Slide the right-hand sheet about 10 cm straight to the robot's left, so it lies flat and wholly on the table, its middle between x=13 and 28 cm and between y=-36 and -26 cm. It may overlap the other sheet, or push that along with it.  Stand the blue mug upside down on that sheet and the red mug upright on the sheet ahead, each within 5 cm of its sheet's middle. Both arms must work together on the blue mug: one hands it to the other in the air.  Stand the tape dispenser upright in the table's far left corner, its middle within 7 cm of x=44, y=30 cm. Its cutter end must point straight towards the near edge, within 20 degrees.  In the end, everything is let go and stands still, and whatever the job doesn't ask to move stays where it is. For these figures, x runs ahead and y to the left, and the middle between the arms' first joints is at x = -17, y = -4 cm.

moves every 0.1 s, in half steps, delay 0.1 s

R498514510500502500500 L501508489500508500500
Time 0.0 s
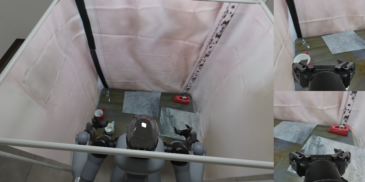C557 R600815365482558579598502521102e584773220 L435814380531557576594497465102e421765231

R496526517500504500500 L504514476500514500500
R492544528498508501500e519510513 L499528462500520503500
R490554535497510500500e525514518 L501532455500526503500e458448496
R482560538497508500500 L498534454497526503500e457452502
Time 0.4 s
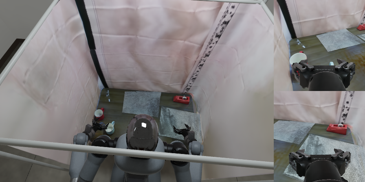C557 R600823370487559580599501515102e585777223 L438818373542556572587498451102e417760230

R484560540498508501500 L498532457497526503500
R485560538498508501500 L499528462500524503500
R487560537498510501500e513528531 L498528463500520503500
R487556534498510501500e519524529 L499526467498518501500
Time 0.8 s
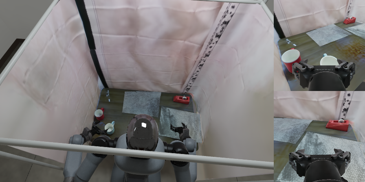C557 R598835378493560580600501508102e586783229 L439823365553557563577499436102e411754231

R484554531497506500500 L500524469498516501500
R489548530497506500500 L499520474498514501500
R491542526498506501500 L501516476498512501500
R493526516e516508516 L500510487500508500500
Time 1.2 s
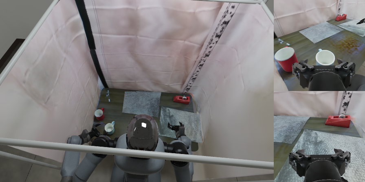C557 R596844384497561579600500504102e588788234 L439826360559557557570500428102e408752232

R494522515500504500500e522504513 L501510489500506500500
R496524514 L501508489500506500500
R492522512498502501500 L501506492
R498518510 L501506494
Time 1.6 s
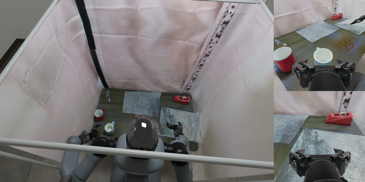C557 R595848387499561579600500501102e589790237 L439828358561557555567500426102e407752233

R496516508500504500500e515502511 L502504496
R498514507e519500507
R495512507
R498510507499502498500
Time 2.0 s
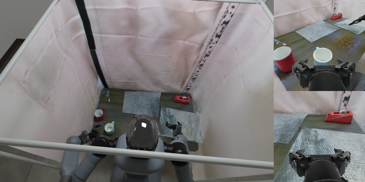C557 R595851388500561579600501500102e591791239 L439828358561557555567500426102e407752233

R498512507
R495512507e513502510
R500508503e515498506
hold
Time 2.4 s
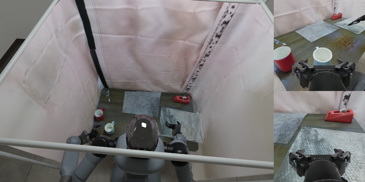C557 R594853389501561579600500498102e591792240 L439828358561557555567499426102e407752233

hold
hold
R498512501 L507510505
R497522500 L515520511
R496528498 L521524519
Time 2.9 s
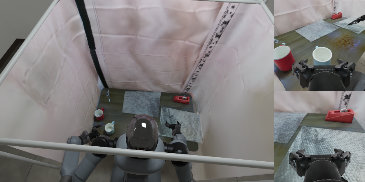C557 R594855390501561579600500499102e592792241 L441830358561557554567499426102e406753233

R494528499 L521528522
R473518502 L519526520
R455516499e495504504 L517524517
R436516496e495504504 L514520514
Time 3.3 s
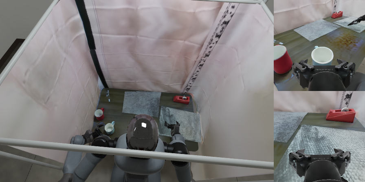C557 R591856391503560580600499497102e590793242 L445836362561557554567500426102e405757236

R430516494494498502500 L512518514
R427516493494498502500 L509514514
R425514495 L507512512
R425516495 L504508507500500500460
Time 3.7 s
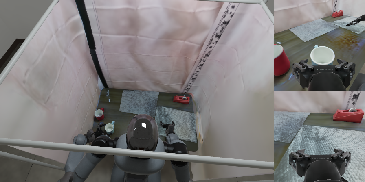C557 R578856392502560580600499498102e588795243 L447839364561557554567499426102e405760238

R425514495e496508511 L501504504500500500460
R444502492e513502510 L501502504500500500460
R461490491 L501502504500500500460
R481476495 L500492503500500500460
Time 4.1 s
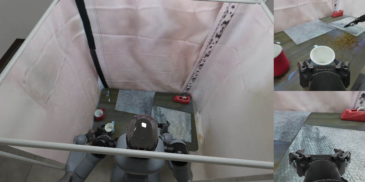C557 R568856392501562578600500499102e587796245 L448839364562557554567499425080e405761239

R493462501 L500482503500500500460
R498474501e529494504 L500472503
R503488500e535492507 L502468506
L502472506
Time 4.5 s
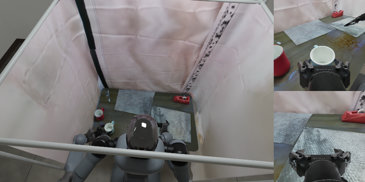C557 R567852391501562578600500498102e589796245 L447837364561558554567499426080e404760238

R498496501 L502476506
L504482505
Re522496508 L503482503
Re528494508 L503482503
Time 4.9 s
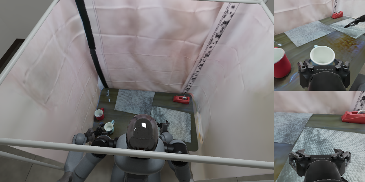C557 R567851391501562578600500498102e592795246 L447834364561558554567499425080e404758238

L501480504
L502480506
L502484506
Re522496508 L503490503
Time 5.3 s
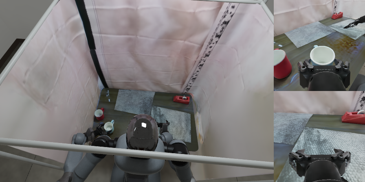C557 R567851392501562579600500499102e594795247 L447832364561558554567499425080e404758237

Re522496508 L503492503
L503492503
L501492504
L501492504
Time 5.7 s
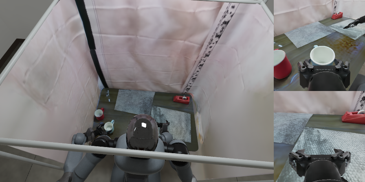C557 R567851392501562578600500499102e596795247 L447831364561558554567499425080e404757237

L503494503
L503496503
hold
hold
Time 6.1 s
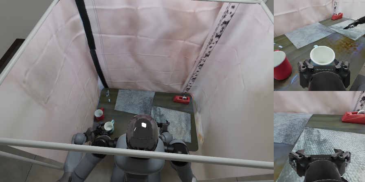C557 R567851392501562579600500499102e596794247 L447831365562557554567499425080e404758238

hold
R490494498502502512500 L515496508495496491490
R482486497502502522500 L528494515492492484490
R476480494502502530500 L545494520487490475490
R475474495503502534500e508486485 L552494525484488469490
R474472493504502536500e513484484 L556494526483488467490
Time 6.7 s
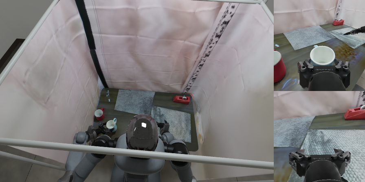C557 R561847391489560580598522497102e596793244 L456828369567551554570481431080e405764240

R475474492503502534500 L556494526483486467490
R475476492503502534500 L556494526483486467490
R475474495504502536500 L556494526483486467490
R475474492503504534500 L556494526485486466490
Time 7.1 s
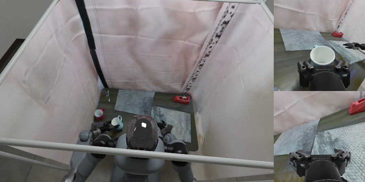C557 R555841390474552581588547498102e596790241 L467827375572541556569456443080e409773244

R475476492503504534500e498490486 L557492525485486466490
R474474493502502537500e500490487 L557494525483486467490e514530517
R475480492501502536500 L559492527483488467490e508524519
R477480491501502536500 L558496522483490467490
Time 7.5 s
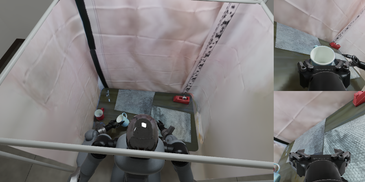C557 R548835389463542583573569497102e594789238 L478825381575530559561434456080e415781247

R475480492501502536500 L557492525485486466490
R476480494503504534500 L559492527483486464490e524526514
R474478493503504534500 L560492525483488464490e510520518
R474480491501502536500 L559496524484488469490
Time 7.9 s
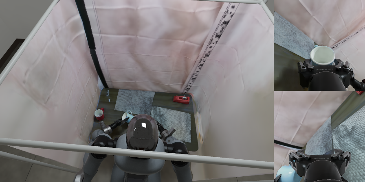C557 R542829387455529584552585498102e590789236 L489822387575518564545416471080e421787250

R475480492502502537500e493498495 L559492524483486467490
R475482492501502536500e495500497 L559490524483488467490e529522513
R470482489501502536500 L556490523484488469490e511518517
R470480492503502534500 L554494520487490472490
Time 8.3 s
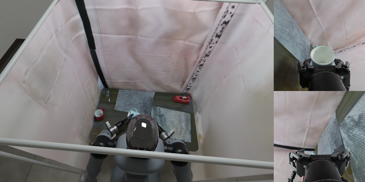C557 R537824386450516585531595499102e588789235 L499821392571510570529406484080e427792251

R472486492500500531500e496502501 L551494517487492472490
R485494494500500518500e511500504 L530496511492494484490e490506516
R488494495500500513500 L525498508494496487490e470502517
R486490496502500514500 L526498507494496487490
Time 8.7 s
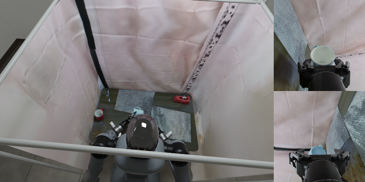C557 R533820385449506586511599500102e586789235 L506820396567504574514401493080e430795254

R486492496502500514500 L529496507494496487490
R490496498499500511500 L521496506495496488490e483504517
R493496498501500510500e515500506 L518496506495498491490e468502521
R493496498501500507500e521498506 L520502502496500495490
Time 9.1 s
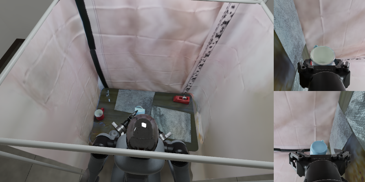C557 R531818385449500586502600501102e586790235 L510819397565502576506400498080e429796257

R492500496499500506500 L518498503498498494490
R496500498 L515498503498498491490e492504512
L515496503498498491490e483502514
L514498501498498494490
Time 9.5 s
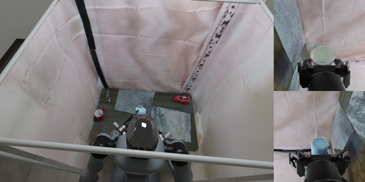C557 R530818384449499586500600501102e588790236 L512819398564500577501400499080e427796258

Re514498504 L513498500
Re514498504 L507498499
L504498499e494500505
hold
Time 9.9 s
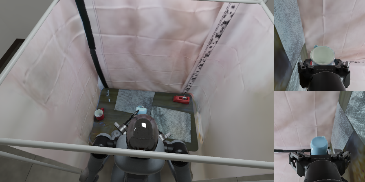C557 R530818384449499586500600501102e589789236 L513819399563500578499400500080e427797259

L504498499
L504498499
L503500497
L503500497
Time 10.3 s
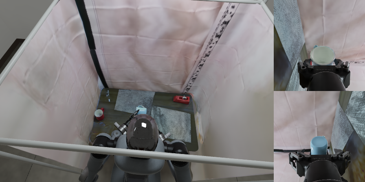C557 R530818384449499586500600501102e589790237 L514819399563500577499400500080e426797260

hold
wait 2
R489500512
R481500524
R474498532
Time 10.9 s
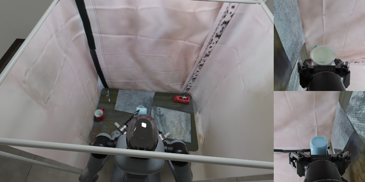C557 R528818387449499586500600501102e588791238 L514818398563500577499400500080e426797260

R473500533
R481500521e506516523
R484500518e512512524
R483504520
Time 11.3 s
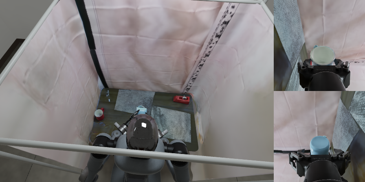C557 R524818392449499586500600501102e587795243 L514818398563500577499400500080e426797260

R486500517
R489500515
R489502512
R489502512e513508518
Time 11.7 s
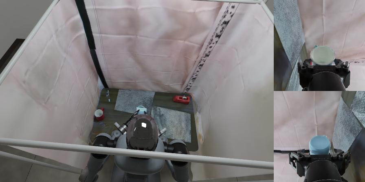C557 R522818395449499586500600501102e587797246 L514818398563500577499400500080e426797260

R492502509e518504516
R492502506
R492502506
R494502508
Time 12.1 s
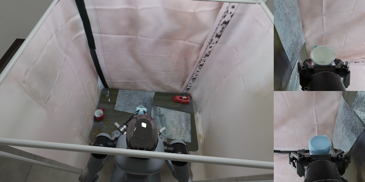C557 R520818396449499586500600501102e589798249 L514818398563500577499400500080e426797260

R494502508500500500460
R495502507500500500460e510504512
R497502503500500500460e513502510
R497498500500498500460
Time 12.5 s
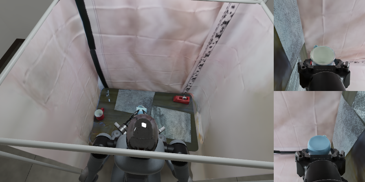C557 R519818398449499586499600501079e589799250 L514818399563499578499400500080e426797260

R497498500500500500460
R497498500500500500460
hold
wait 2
L502502499500502500522
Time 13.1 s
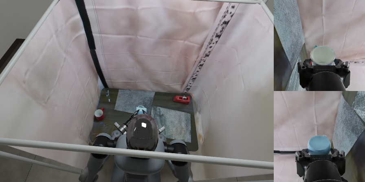C557 R519818398449499586500600501079e590799250 L514818399563499578499400500080e426797260

L502502499500502500522
L500502500500500500519
L497502503498498501507
hold
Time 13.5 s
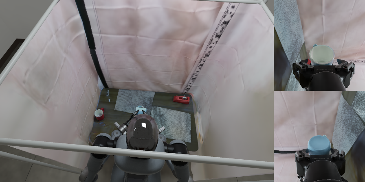C557 R519819397449499586500600501079e590799250 L514818398564500577499400500101e426797260

hold
hold
hold
R516500500500500497490 L483502498
R527502498 L467500499
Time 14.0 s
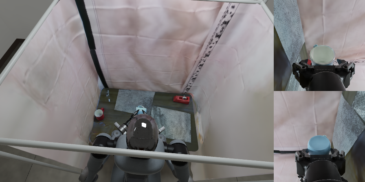C557 R519818397449499586500600501079e591798250 L513818398563500577499400501101e425796259

R540506495500500482490 L448500497
R546508493498498470490 L436500496
R559508492499498467490 L438504494502498512500
R566510489500498466490 L444504495501496520500
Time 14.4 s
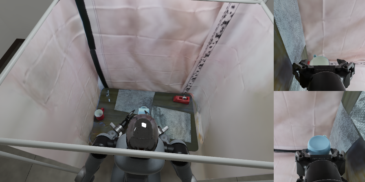C557 R529820396449508585516599500079e598794248 L501819398563502578502400500101e419792257

R567514486499500462490 L441502495502492530500
R563514489498500460490 L432502494502490537500
R561510488499498462490 L433500491502492537500
R562510490501498460490e537466488 L431498492502492537500
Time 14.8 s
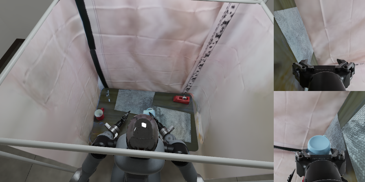C557 R540823394451521585539592499079e607788246 L490821396557514581523403501101e414785253

R562512490499498459490e531468487 L430500494501490538500
R562510490499500462490 L431500492501490538500
R563508489499500462490 L431498492502492537500
R563510489498500460490 L431500492502492537500
